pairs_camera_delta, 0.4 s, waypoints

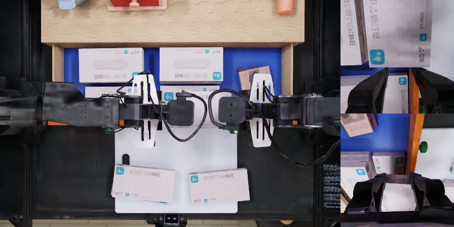R 158 -10 617, -33 -1 94, -1 100 0, 34. L -31 -8 622, 34 -1 94, 0 100 1, 34. Camera 755, -1 1 -100

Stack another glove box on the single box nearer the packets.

R: position x=-22 y=-25 z=-2 rotation rx=-0.4 ry=-2.9 rz=+0.0 grip=-1 | L: position x=+0 y=-21 z=+0 rotation rx=-0.5 ry=+2.4 rz=-0.4 grip=-1
